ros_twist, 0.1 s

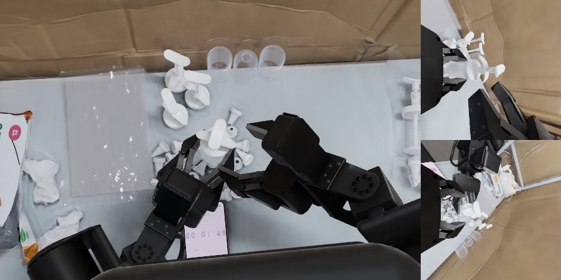R 274 -39 212, 44 62 -65, 80 -60 -4, 63. L 297 -3 127, 76 -52 -39, -57 -82 -3, 41. Camera 162 13 920, 18 -1 -98, -8 -100 0

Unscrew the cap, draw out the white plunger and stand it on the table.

right_twist: {linear: {x: 0.000, y: 0.000, z: 0.000}, angular: {x: 0.00, y: 0.00, z: 0.00}}
right_gripper: {position: 0.064}
left_twist: {linear: {x: 0.000, y: 0.000, z: 0.000}, angular: {x: 0.01, y: 0.01, z: 0.02}}
left_gripper: {position: 0.000}
